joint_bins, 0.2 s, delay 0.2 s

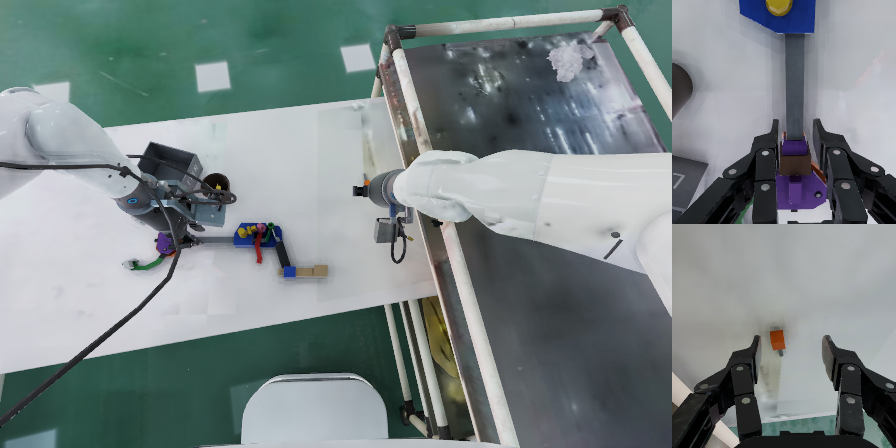R joints 88 -69 -102 72 -143 -47 -15, 477 -128 53, 39 9 -92, -6 100 8, 49. L joints -84 57 75 -60 110 66 -25, 359 279 57, 0 -5 -100, -100 0 0, 27. Camera 138 0 809, 32 -6 -95, -2 -100 5

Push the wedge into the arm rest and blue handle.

128 128 128 129 125 127 130 132 128 128 128 128 128 128 128 73
